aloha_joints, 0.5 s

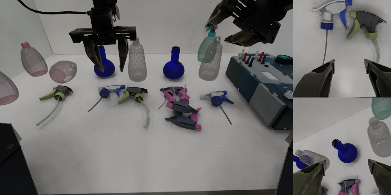R joints 20 -22 70 4 -21 30, 315 -202 207, 83 26 -49, -2 -87 -50, 68. L joints -36 7 33 -4 47 -37, 253 93 128, 0 -3 -100, 1 -100 3, 46. Camera -116 -8 310, 80 1 -60, 1 -100 -1
[-0.627, 0.122, 0.578, -0.072, 0.815, -0.643, 0.68, 0.356, -0.384, 1.227, 0.078, -0.368, 0.528, 1.00]

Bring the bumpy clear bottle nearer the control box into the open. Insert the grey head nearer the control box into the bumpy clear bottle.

[-0.732, 0.340, 0.402, -0.047, 0.787, -0.851, 0.68, 0.396, -0.100, 1.262, 0.292, -0.798, 0.329, 1.00]
